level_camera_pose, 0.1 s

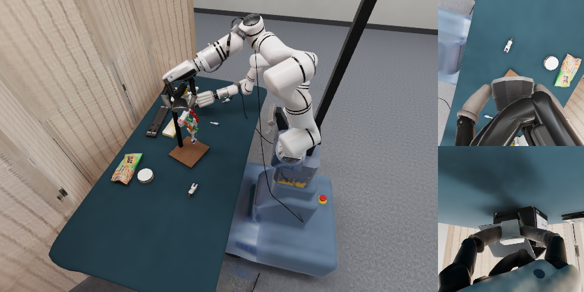R -129 989 1188, -48 63 60, -78 0 -63, 22, tips 14 95 117, 4 119 150, -8 77 94, -25 82 78, -43 76 77. L -123 502 594, -4 100 -7, -100 -4 -7, 50, tips 22 90 125, 44 132 144, 34 76 79, 51 74 70, 61 81 51. Camera 1053, 0 76 64, 100 0 0
R468747547452563560422500437022t500500500i500500500m500500500r500500500l500500500 L469626398496600493400496493050t500500500i500500500m500500500r500500500l500500500

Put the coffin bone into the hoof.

R468747547452563560422500437000 L469626398496600493400496493000
